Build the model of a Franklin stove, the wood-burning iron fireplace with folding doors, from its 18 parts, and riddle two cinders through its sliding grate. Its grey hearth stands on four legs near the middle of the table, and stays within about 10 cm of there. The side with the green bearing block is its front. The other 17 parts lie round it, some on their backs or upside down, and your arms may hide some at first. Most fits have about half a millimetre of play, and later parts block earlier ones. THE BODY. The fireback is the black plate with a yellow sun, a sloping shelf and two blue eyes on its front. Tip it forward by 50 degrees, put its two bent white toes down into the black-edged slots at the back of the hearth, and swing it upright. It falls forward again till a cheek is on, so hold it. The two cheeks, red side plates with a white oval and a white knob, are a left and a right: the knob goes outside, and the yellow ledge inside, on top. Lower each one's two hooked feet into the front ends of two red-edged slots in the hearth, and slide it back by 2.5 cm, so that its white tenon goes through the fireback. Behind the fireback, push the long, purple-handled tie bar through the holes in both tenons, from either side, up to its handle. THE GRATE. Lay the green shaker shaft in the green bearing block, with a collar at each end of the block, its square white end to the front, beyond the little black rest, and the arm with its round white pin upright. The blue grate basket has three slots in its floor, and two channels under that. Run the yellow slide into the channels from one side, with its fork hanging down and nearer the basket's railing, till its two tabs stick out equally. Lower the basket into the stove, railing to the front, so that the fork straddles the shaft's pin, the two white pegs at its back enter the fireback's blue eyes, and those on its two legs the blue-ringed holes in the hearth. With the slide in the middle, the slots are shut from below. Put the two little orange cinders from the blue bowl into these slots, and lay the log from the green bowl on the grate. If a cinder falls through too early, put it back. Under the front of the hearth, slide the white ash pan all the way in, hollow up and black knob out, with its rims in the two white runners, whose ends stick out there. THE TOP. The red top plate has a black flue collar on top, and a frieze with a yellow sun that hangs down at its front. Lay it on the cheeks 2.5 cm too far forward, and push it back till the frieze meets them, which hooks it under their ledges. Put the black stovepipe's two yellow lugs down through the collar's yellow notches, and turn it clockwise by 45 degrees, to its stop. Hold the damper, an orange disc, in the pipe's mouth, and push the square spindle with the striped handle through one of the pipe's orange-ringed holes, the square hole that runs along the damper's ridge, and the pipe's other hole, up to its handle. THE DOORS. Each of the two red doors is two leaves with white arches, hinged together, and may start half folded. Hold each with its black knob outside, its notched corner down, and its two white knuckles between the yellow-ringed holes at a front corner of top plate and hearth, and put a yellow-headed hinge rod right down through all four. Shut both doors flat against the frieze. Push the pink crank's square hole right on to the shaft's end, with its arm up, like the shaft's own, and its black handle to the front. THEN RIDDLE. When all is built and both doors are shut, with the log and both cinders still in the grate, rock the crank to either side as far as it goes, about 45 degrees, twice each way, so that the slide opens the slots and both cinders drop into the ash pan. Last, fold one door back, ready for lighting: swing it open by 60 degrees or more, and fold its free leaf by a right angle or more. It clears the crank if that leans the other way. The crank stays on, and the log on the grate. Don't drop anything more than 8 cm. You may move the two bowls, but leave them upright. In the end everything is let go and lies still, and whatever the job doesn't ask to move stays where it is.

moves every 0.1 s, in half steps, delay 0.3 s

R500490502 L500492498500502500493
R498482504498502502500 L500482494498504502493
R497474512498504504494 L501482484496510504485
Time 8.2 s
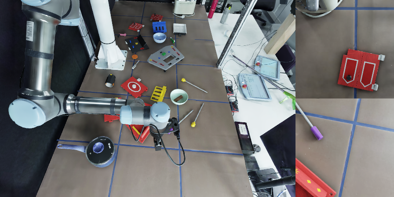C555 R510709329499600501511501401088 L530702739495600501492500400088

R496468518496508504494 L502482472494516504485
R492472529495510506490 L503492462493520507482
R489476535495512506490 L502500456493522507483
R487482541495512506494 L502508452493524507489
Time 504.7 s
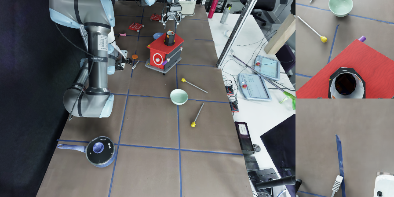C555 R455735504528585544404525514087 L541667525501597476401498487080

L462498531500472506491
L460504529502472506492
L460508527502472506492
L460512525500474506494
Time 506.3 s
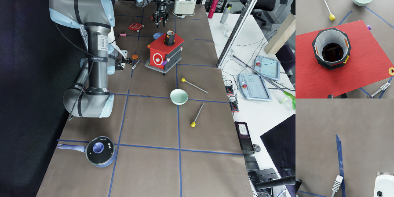C555 R455735504528585544404525514087 L523671537503597478416490446052

L463530515498474504500
L463530513498474504490
L463530513499474506495
L465530513497474506500
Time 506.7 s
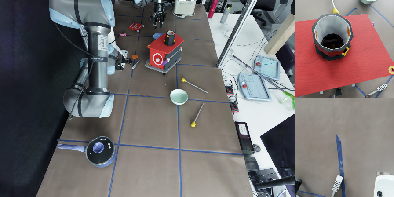C555 R455735504528585544404525514087 L519674539503597478423488437047

L465530513497472508500
L465532513497472508500
L465532513497472508500
L463532511497470508500
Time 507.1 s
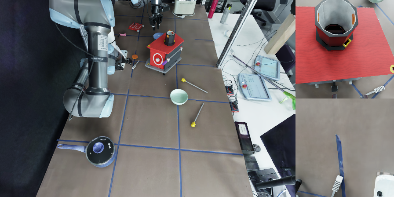C555 R455735504528585544404525514087 L515678541503597477431486429040

L463532511497470508500
L465532511497470508500
L465532511497468508494
L465532509497468510494
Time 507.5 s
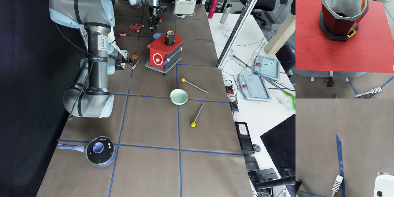C555 R455735504528585544404525514087 L511682542502597476440482422041

L465532509497466510492
L465532509497466512490
L465532509497464512495
L465532509497464512500
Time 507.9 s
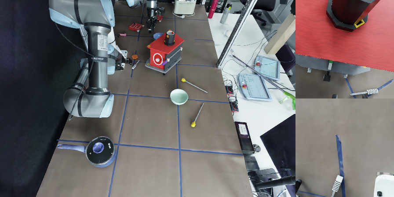C555 R455735504528585544404525514087 L507686544502597475452479415038

L465532509497464512500
L462532507497462514500
L462532507497462514500
L462532507497460514500
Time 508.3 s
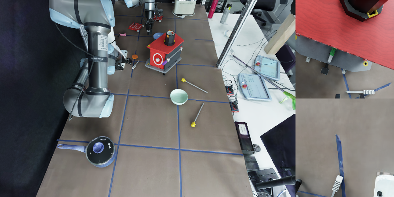C555 R455735504528585544404525514087 L503690545501597475466476409031

L464532507497460516494
L464532507497460516494
L464532507497458516493
L464532507499458516490
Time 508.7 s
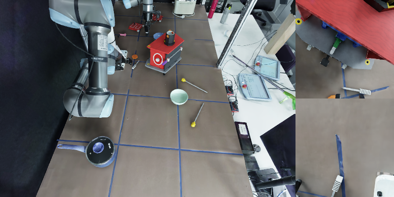C555 R455735504528585544404525514087 L498694546499596474483474405031

L464532505499456518500
L464532505499456518500
L462534505501456518500
L462534505501456518500
